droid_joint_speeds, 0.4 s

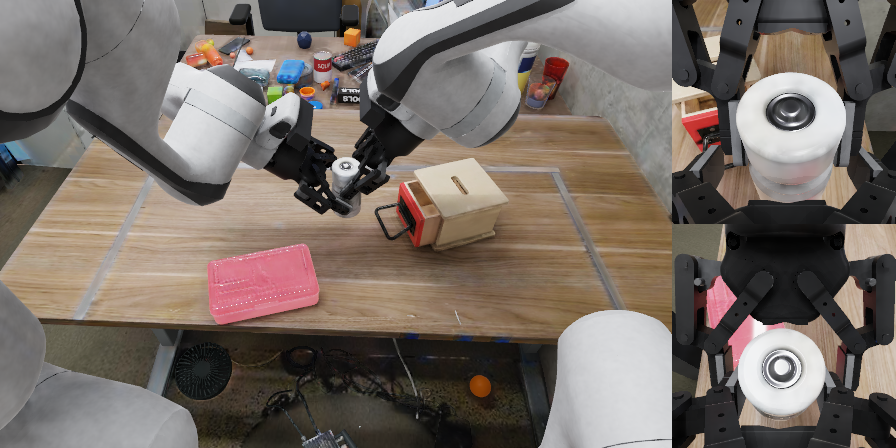R joints 87 -17 -67 -142 30 145 -139, 448 -1 243, 1 57 -82, 100 0 2, 46. L joints -10 1 -2 -140 -72 126 87, 451 3 214, 1 -79 -61, -100 -1 -1, 85. Camera -100 5 734, 67 2 -74, 3 -100 0

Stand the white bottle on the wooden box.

[-0.11, -0.05, 0.05, 0.00, -0.08, -0.08, 0.04, 0.59, 0.06, 0.00, 0.08, 0.00, 0.10, -0.10, 0.03, 0.01]
